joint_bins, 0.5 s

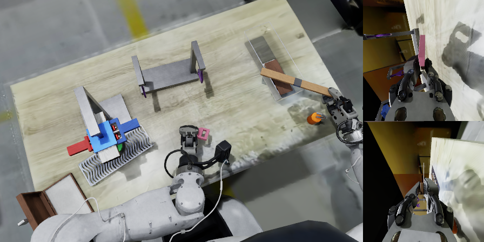R joints 68 49 -73 -61 59 -38 38, 325 -600 71, 100 -5 -1, -1 0 -100, 8. L joints 29 -86 23 -86 106 16 -66, 395 -118 63, 83 -38 -41, -38 16 -91, 8. Camera 219 -15 908, 24 -11 -96, -40 -91 0

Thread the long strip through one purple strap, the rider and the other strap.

108 122 143 114 138 134 132 0 117 131 128 114 121 124 121 0
